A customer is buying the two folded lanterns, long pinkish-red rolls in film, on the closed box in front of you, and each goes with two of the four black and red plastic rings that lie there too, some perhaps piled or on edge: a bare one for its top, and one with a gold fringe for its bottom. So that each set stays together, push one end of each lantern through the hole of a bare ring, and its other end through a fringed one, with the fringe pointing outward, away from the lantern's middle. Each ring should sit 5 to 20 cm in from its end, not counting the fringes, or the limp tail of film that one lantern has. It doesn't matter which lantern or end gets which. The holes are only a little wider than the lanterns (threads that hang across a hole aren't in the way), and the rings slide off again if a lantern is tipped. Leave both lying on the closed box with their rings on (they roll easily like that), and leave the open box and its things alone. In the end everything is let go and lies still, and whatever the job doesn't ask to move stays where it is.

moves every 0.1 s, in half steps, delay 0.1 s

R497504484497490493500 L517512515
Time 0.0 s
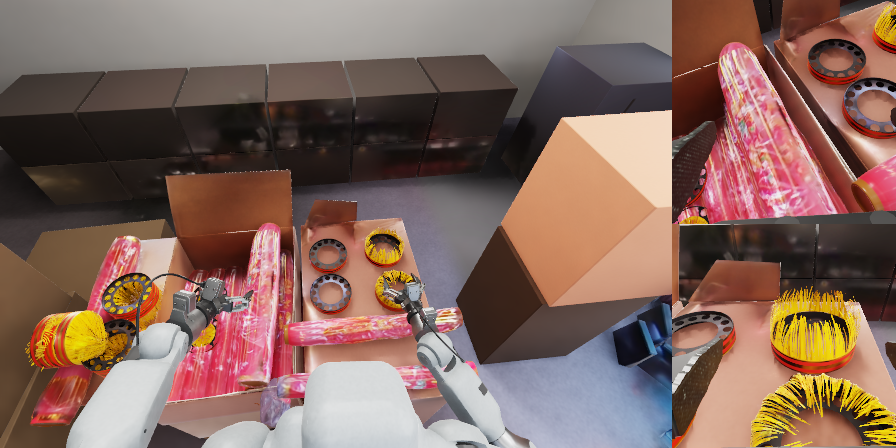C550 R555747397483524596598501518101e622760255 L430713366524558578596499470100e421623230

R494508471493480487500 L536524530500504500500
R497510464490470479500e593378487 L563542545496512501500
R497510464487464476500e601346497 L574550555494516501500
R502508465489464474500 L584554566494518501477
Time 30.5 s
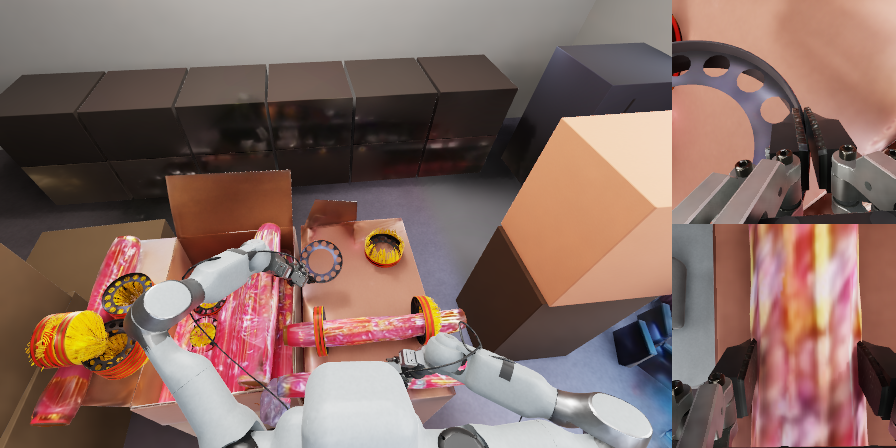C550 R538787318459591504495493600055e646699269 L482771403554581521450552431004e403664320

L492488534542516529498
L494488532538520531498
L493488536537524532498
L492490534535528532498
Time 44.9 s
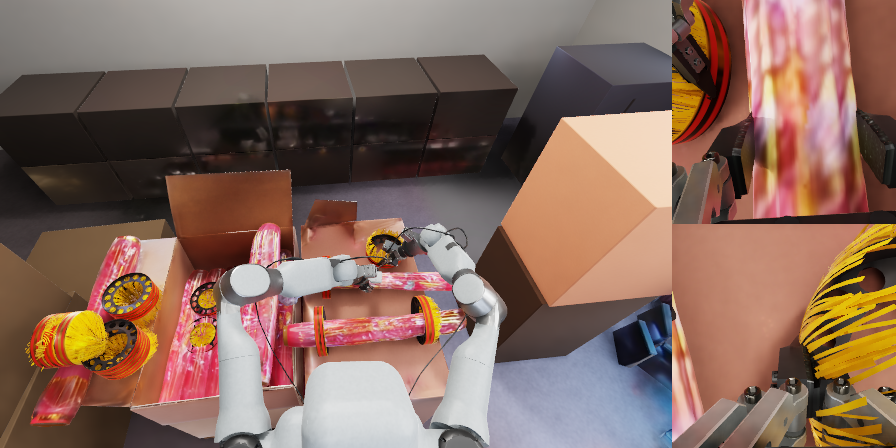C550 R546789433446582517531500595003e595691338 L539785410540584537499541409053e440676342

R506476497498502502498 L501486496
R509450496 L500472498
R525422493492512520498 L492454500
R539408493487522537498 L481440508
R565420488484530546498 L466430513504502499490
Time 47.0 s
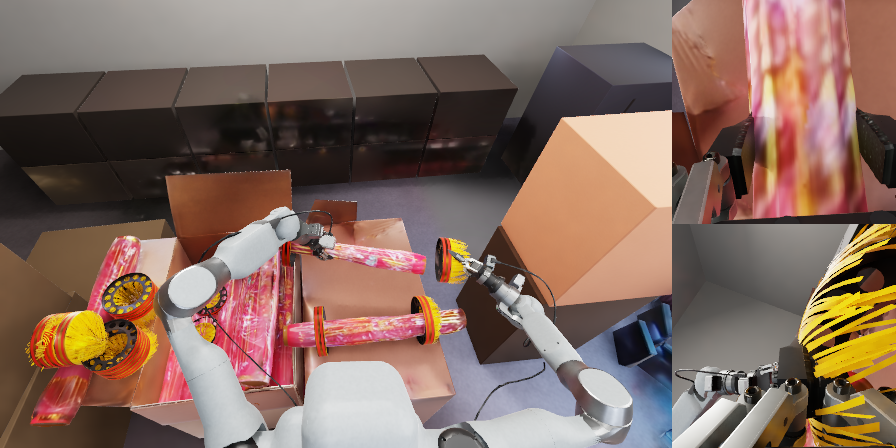C550 R599727408428486567512594532003e645698278 L502747421549583527483540410052e417659327

R467456478500500510498 L510474531e526492507
R472470491 L506480519e517490503
R491484496 L498488511
R500494498 L495490507
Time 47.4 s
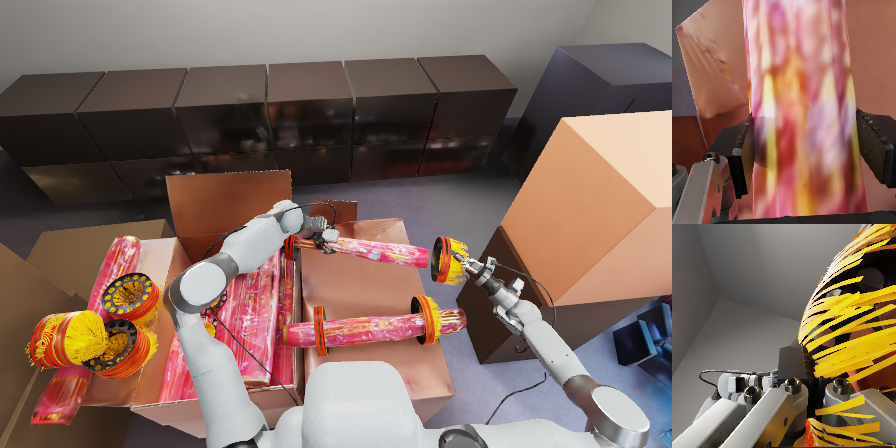C550 R595721405430482569505595530003e646699270 L504745425549583527483540410052e422659329

R500494500 L497490505
R500494500 L497490505
R500494500 L497492505
R500494500 L499494504
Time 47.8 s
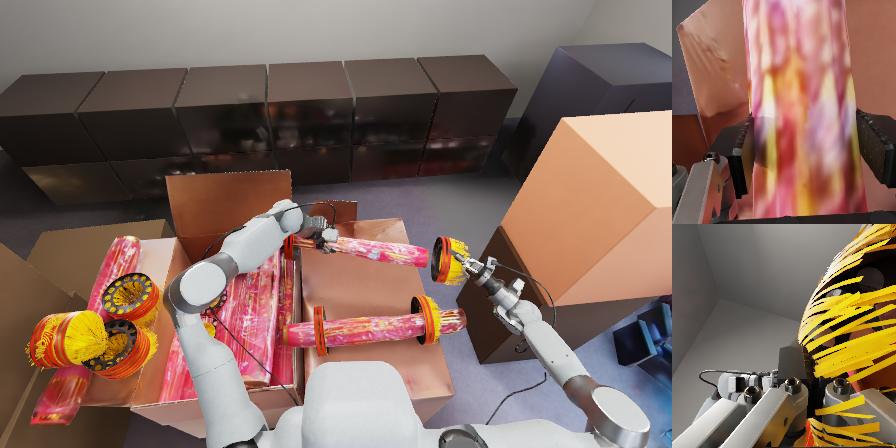C550 R595721405430482569506595531003e646699269 L504744425549583528483540410052e422659329

L498496502
L498496502
hold
hold
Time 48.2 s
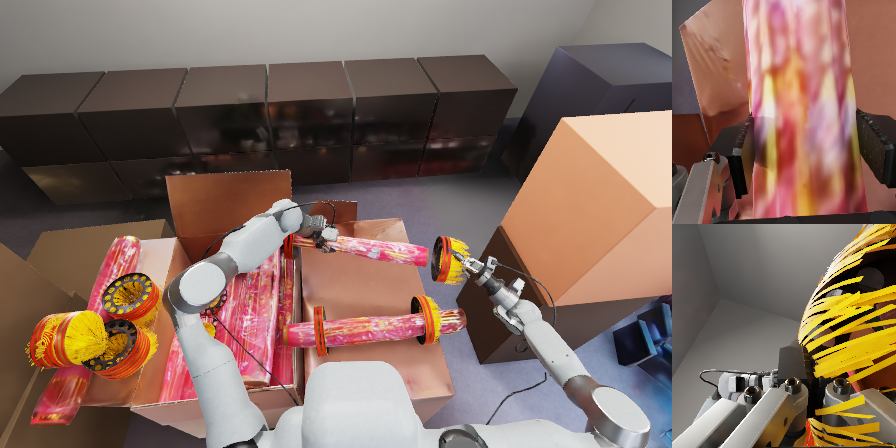C550 R595720405430482569505595531003e646698269 L504744425549582528484540410052e422658329

hold
R488500500 L512500498
R476498501 L524500496
R472498501 L529500494
R474498501 L531500492
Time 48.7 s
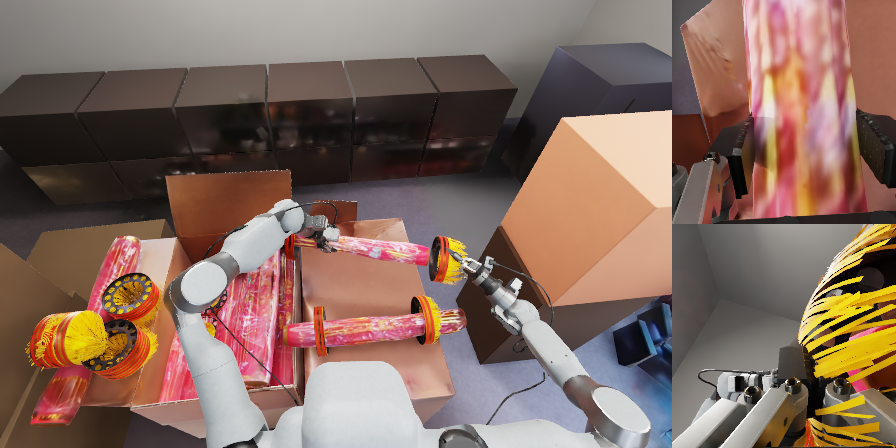C550 R593720405430482569505595531003e646698269 L505744425549582528484540410052e422658329

R478498502 L525500493
R478500504 L523500494
R479500506 L523500494
R478500504 L526500495
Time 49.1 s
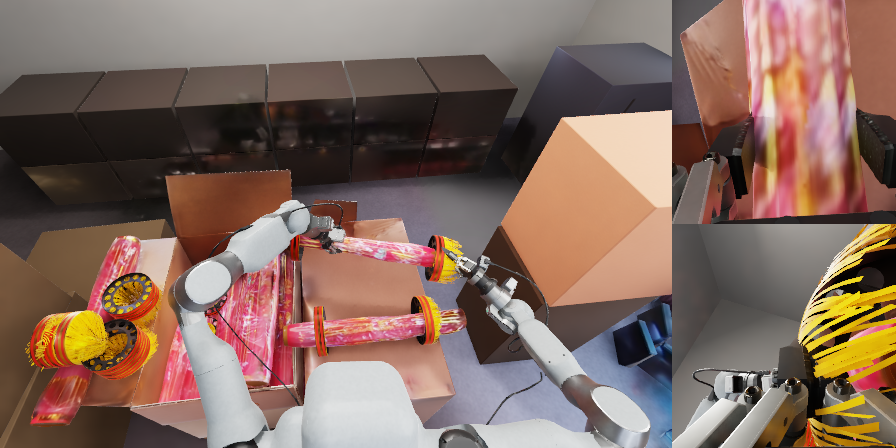C550 R589720405430481569505595531003e646698270 L510744425549582528484540410052e424658330

R476500504 L527500493
R474498505 L529500492
R467498506 L535500491
R461498507 L541500492
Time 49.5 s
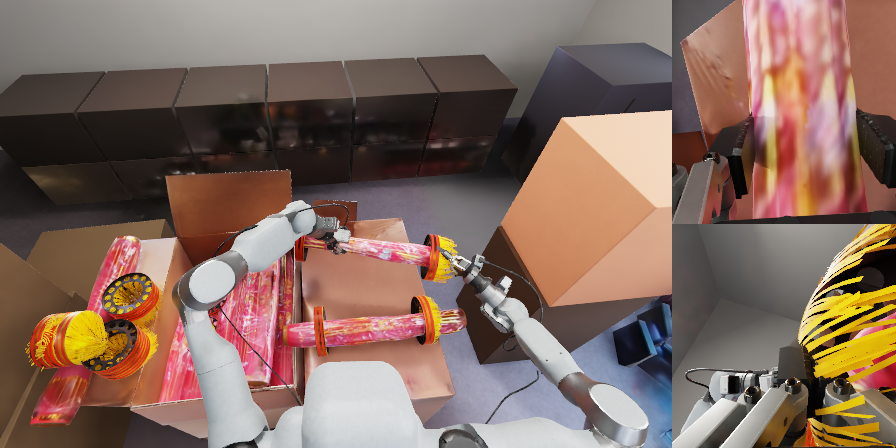C550 R585719406430481569505595531003e646698271 L514744424549582528484541410052e427658331

R456500506 L547502489
R458504506 L545502490
R463520517498498500498 L542516498500498500490
R469538528498496498498 L542532508500496498490
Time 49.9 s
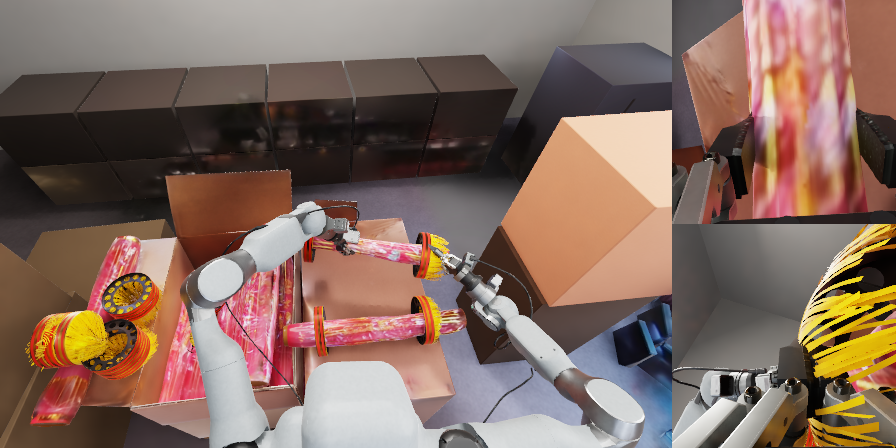C550 R577719408430481569505595531003e645698276 L522744423549582529484541410052e431658333

R481562548497490496498 L536558520500492498490
R496574564499488496498 L530572531500486498490
R510584575499486496498 L522584539498484498490
R521588579497486496498 L516590542497484496490e522570532
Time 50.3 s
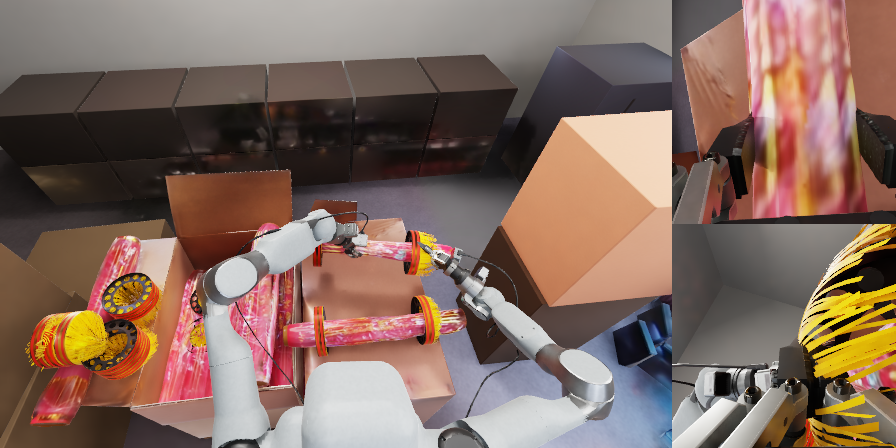C550 R572728418424481562502595532003e640699292 L529754428548581533492541409052e437664337

R524584571497490494498 L507586537499484496490e513570528
R521576559499492494498 L507578525499484496490
R517564537499494496498 L508564513500490498490
R513560524 L509558504
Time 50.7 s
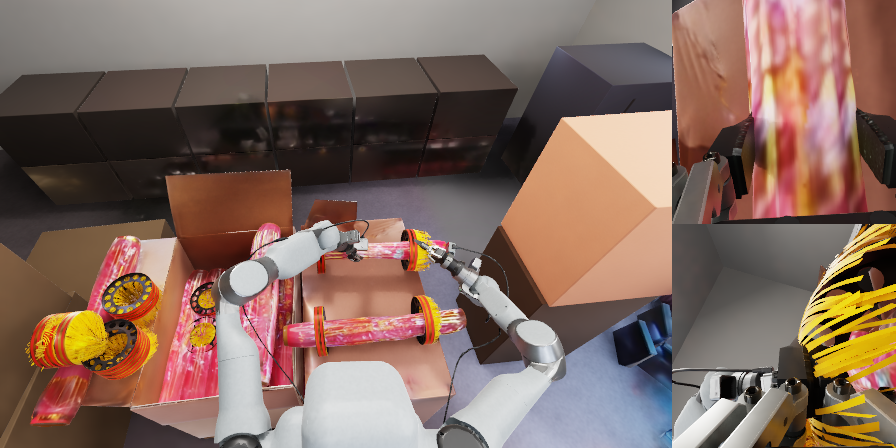C550 R574741430419481555500595531003e629706312 L530770435546580538503541409052e440675342

R512546510 L505546503
R507538503 L502538502
R502526500 L502528500e493532505
R500522500498500500498 L502522498e491530504
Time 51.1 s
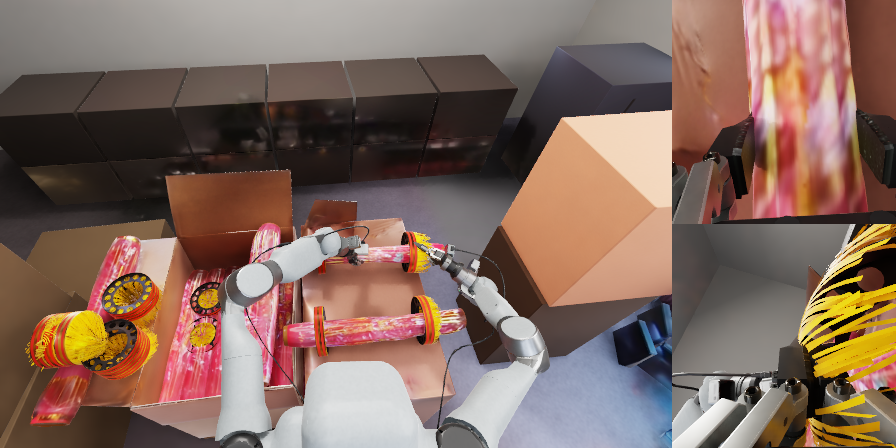C550 R576749432419482556501595531003e624712316 L531778436546580538504541409052e441681344

R500514500500500502540 L503514495498498498526
R500510500500500502540 L502508498498500500526
R500506500500500500534 L502504500500500500523
R500504500500500498515 L501506496500500500509e496510501
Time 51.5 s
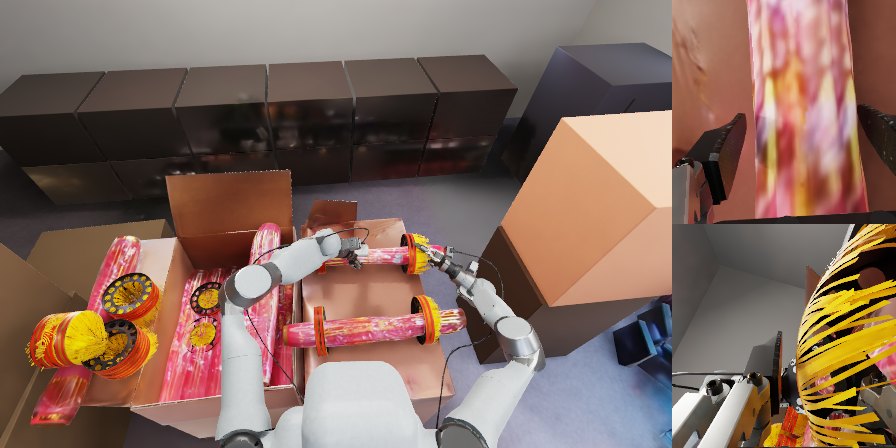C550 R576751432419482555500595531035e623714317 L531780436546580539505541409072e440684344

R500504500 L503508493
R498504498 L502510491
R500504498 L501510494
L499508494
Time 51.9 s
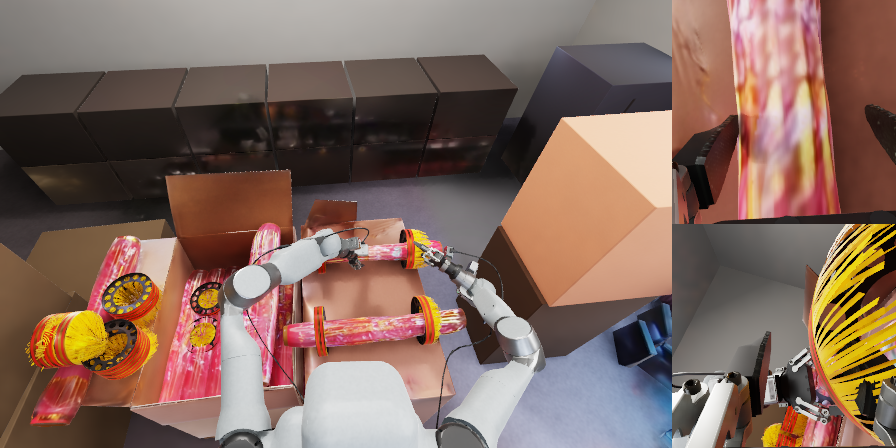C550 R576751432419482556500595531044e623714317 L531779436546580539505541409076e440685344

L499506496
hold
hold
hold
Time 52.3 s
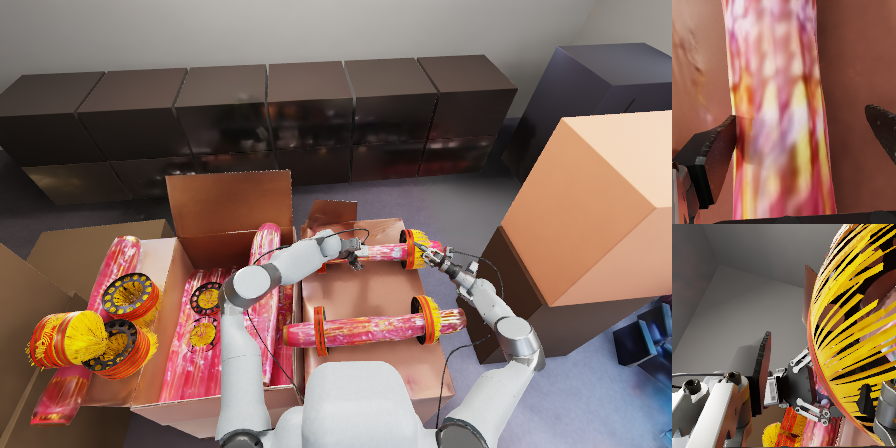C550 R576751432419482555500595531044e623714317 L531780436546580538504541409077e440685344

R525500501 L493488493
R547500501 L486476488
R572504503501514496500 L478460482
R582506503502526491500 L476448478
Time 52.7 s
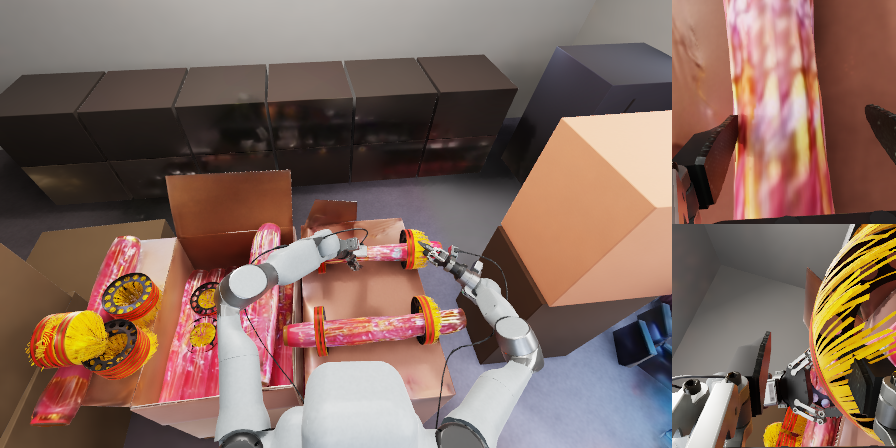C550 R582751432419482557501595532044e623714316 L529778434545581538504541409077e437683343

R591494499503534495515 L475438474500502500505
R589484499504538499515 L474436472500502500505
R560460483499520506522 L481438473502500500519
R533436469497502515514 L485442472502500498517
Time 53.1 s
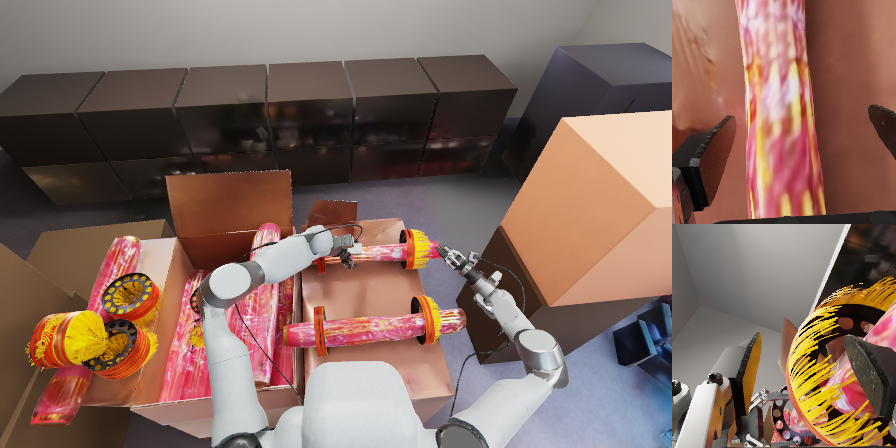C550 R601751432434485574513594531059e632710306 L523767429545581538504541409082e429675339

R505428464500496510509 L498450470500502498516
R486440460 L503454473500500500508
R478464457 L510462476
R481486455 L510466480
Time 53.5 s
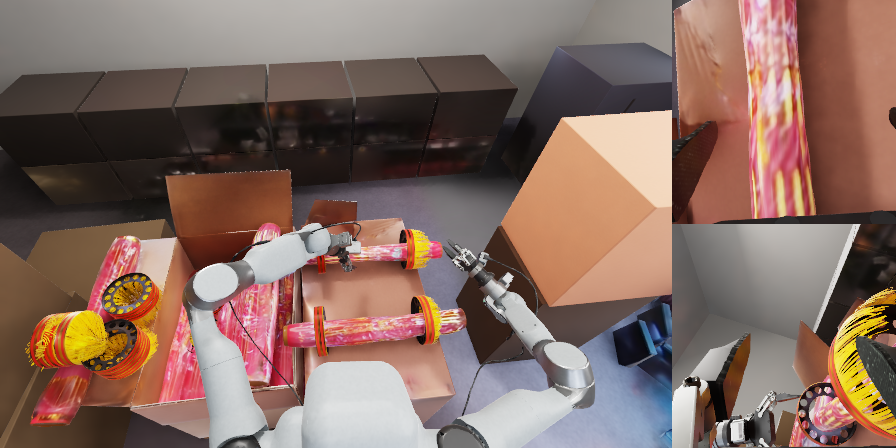C550 R603739425435482574508595530070e639704295 L522759424545581538504540409099e425669336

R489504472 L504480489
R494502491 L504490497
R494496501 L500496502
R496496501 L500496502
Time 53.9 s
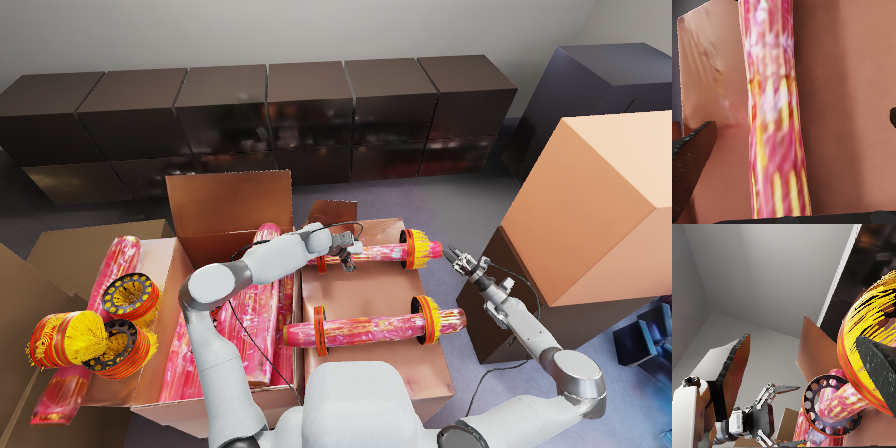C550 R602739420435482574508595530070e641702291 L523756422545581538504541409100e424667334

R496496501 L500496502
hold
hold
hold
hold
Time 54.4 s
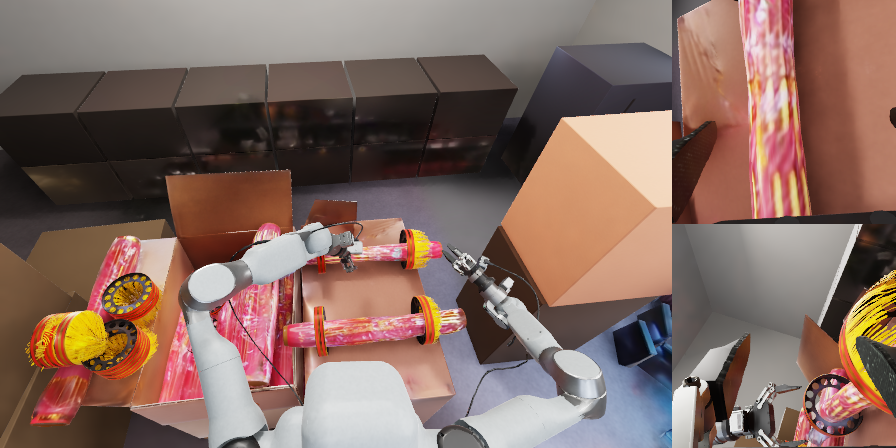C550 R601739420434482573508595530070e641702291 L523756422545581538504541409100e424667334

hold
hold
hold
hold
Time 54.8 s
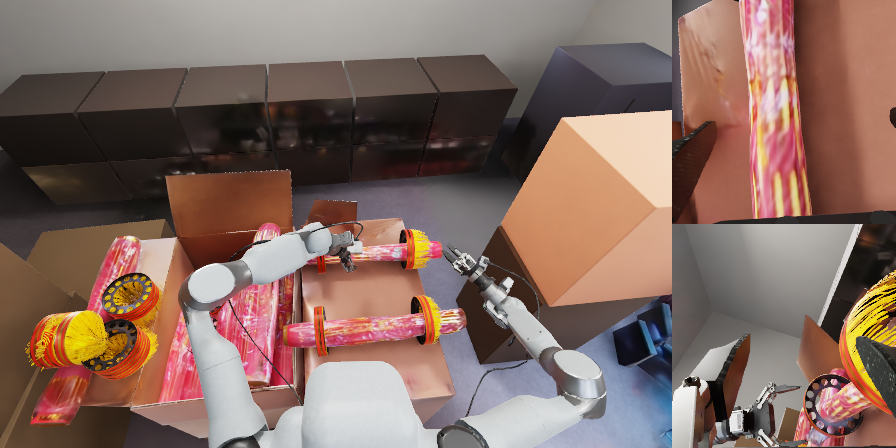C550 R601739420434482573508595530070e641702291 L523756422545581538504541409100e424667334

hold
hold
hold
hold
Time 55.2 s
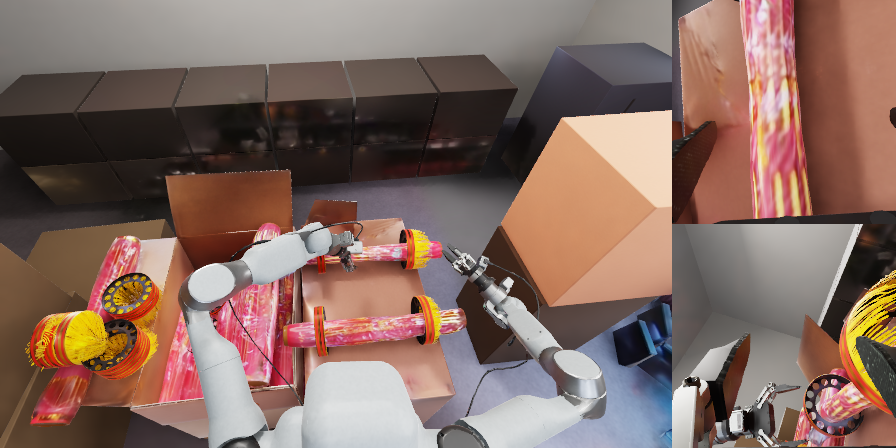C550 R601739420434482573508595530070e641702291 L523756422545581538504541409100e424667334

hold
hold
hold
